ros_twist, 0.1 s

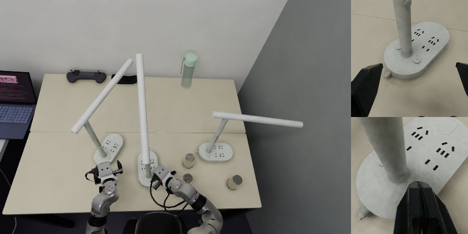R 293 -4 41, 54 59 -60, 73 -68 0, 0. L 327 202 106, 87 22 -44, 24 -97 -1, 81. Camera 4 0 1023, 52 -10 -85, -7 -99 8

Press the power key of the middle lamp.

right_twist: {linear: {x: 0.000, y: 0.000, z: 0.000}, angular: {x: 0.00, y: 0.00, z: 0.00}}
right_gripper: {position: 0.000}
left_twist: {linear: {x: 0.000, y: -0.001, z: 0.004}, angular: {x: 0.00, y: 0.00, z: 0.00}}
left_gripper: {position: 0.082}
